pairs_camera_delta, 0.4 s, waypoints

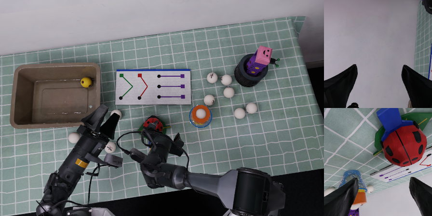R 12 77 921, 17 -43 89, -85 -51 -8, 77. L -143 18 748, 54 -83 15, 22 31 92, 74. Camera 1002, 0 -23 -97

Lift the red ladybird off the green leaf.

R: position x=-45 y=+28 z=-16 rotation rx=-1.2 ry=+5.7 rz=-26.9 grip=+1 | L: position x=+0 y=+0 z=+0 rotation rx=-0.1 ry=+0.0 rz=+0.0 grip=+1
